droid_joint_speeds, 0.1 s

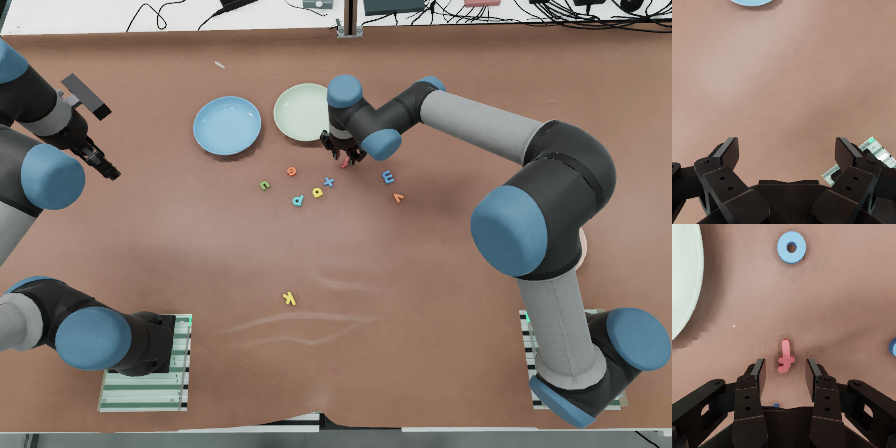R joints -143 -45 76 -121 -90 62, 500 30 45, 0 0 -100, -41 -91 1, 37. L joints -205 -116 116 -90 -89 18, 337 522 332, 0 2 -100, -68 -73 -2, 85. Camera -50 36 1046, 33 2 -94, 0 -100 -2

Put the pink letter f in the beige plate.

[0.00, 0.06, 0.04, -0.09, 0.00, 0.00, 0.57, 0.00, 0.00, 0.00, 0.00, 0.00, 0.00, 0.00]
